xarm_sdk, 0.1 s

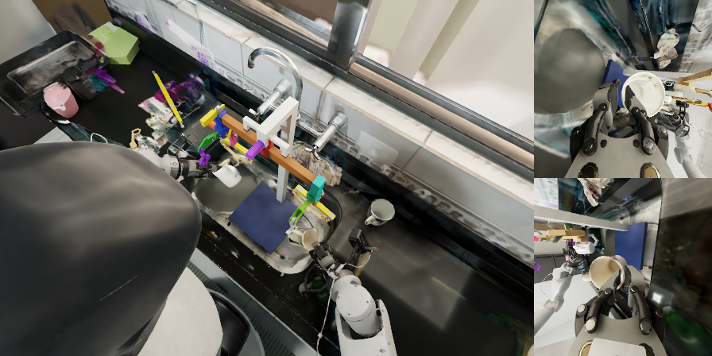R 411 -150 58, 44 68 -59, 0 -66 -75, 7. L 431 269 15, 70 -49 -53, 27 -50 82, 7. Camera 149 -174 931, 35 28 -89, 62 -78 0
right.set_servo_cartesian([411.0, -149.7, 58.1, -128.2, -16.8, -20.1])
right.set_gripper_position(46)
left.set_servo_cartesian([430.8, 269.3, 14.7, 122.6, -12.7, 47.1])
left.set_gripper_position(48)

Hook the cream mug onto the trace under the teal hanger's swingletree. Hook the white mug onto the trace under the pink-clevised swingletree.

right.set_servo_cartesian([411.7, -137.8, 49.0, -127.3, -13.3, -24.1])
right.set_gripper_position(0)
left.set_servo_cartesian([429.9, 267.3, 14.7, 122.5, -12.6, 46.9])
left.set_gripper_position(0)
